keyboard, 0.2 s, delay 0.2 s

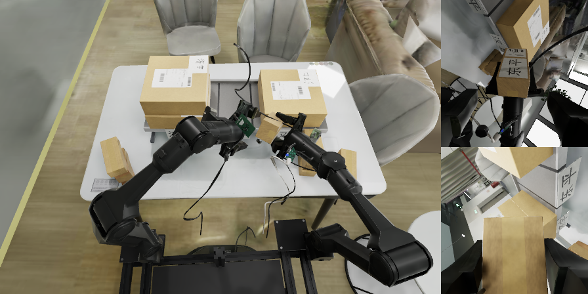R 175 657 455, -55 26 79, -33 80 -50, 60. L 78 568 382, 64 62 46, 37 -77 52, 83. Camera 954, -1 87 50, 100 1 0

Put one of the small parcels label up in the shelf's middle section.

R> x11
